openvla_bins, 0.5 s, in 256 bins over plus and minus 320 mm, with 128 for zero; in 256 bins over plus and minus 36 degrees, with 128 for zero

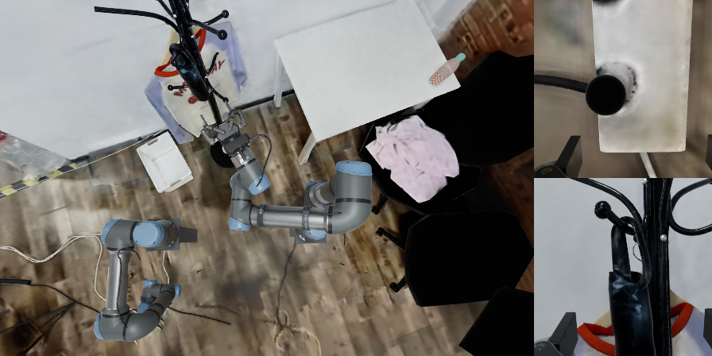R -180 -234 971, -51 -86 -10, 85 -52 12, 88. L -704 809 1958, -2 21 98, -88 -46 8, 87. Camera 2160, 2 -20 -98

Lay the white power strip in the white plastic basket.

128 128 128 128 128 128 255 128 131 142 128 128 128 254
